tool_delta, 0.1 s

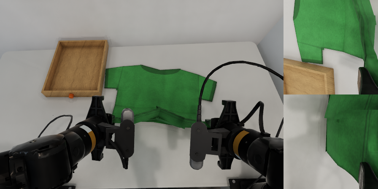R 154 431 151, -11 81 58, 5 -58 82, 12. L -101 437 170, 17 81 56, -5 57 -82, 12. Camera 621, -3 87 49, 100 4 0

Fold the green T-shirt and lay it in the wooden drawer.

R494463518500500501488 L498537514500501500488
